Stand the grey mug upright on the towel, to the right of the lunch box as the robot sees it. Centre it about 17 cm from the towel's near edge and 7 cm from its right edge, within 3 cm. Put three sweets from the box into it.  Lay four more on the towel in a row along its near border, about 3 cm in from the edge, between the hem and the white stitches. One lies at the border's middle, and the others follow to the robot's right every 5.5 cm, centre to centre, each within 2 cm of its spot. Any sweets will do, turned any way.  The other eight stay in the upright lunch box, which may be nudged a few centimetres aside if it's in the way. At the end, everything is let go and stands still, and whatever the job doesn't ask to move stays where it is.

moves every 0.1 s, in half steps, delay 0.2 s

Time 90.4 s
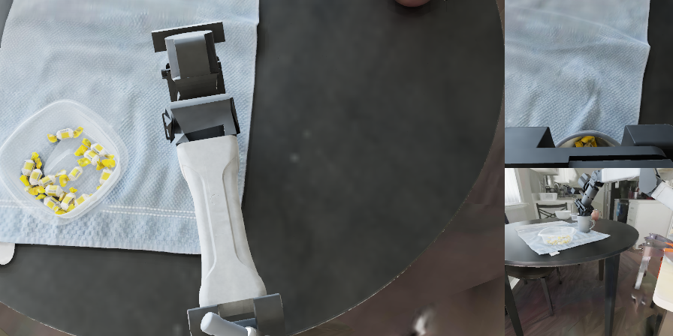C569 R480732360489581558598501518022

R500494500
R500496500
R501496502
R501496502
R500496500
R498496501
R500496500
R501496502
R501496502
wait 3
R498486507504500499500
R499474511508500501500
R500446506510500502500
R501420502513500502500
R491386487515502503520
R484362472517504501520
R444390450510512497510
R405436431499522493500
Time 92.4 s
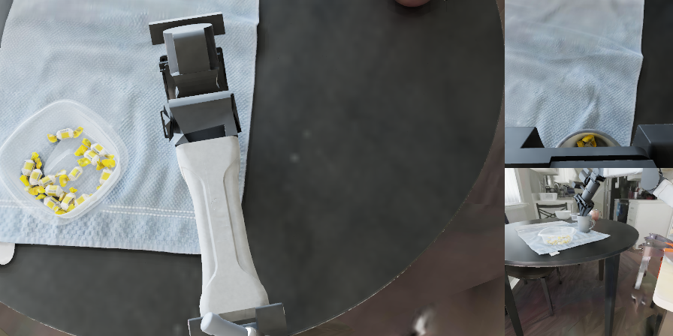C569 R480722360488577562598501518038

R372492417494528490500
R363534410488534486500
R378548409493540485500
R397534419501546486500
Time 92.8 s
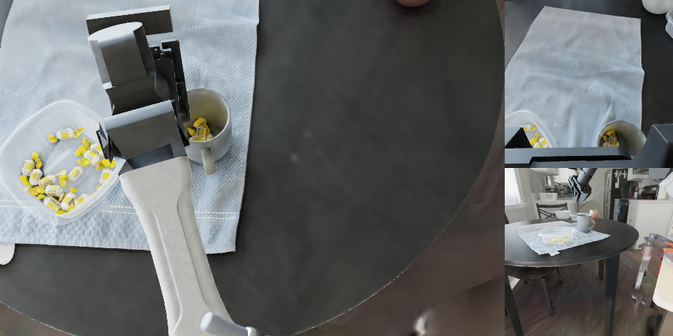C569 R463706351492573568599498513043

R411540429507550486500
R417544437512550487500
R433568452512546487500
R449598462508542485500
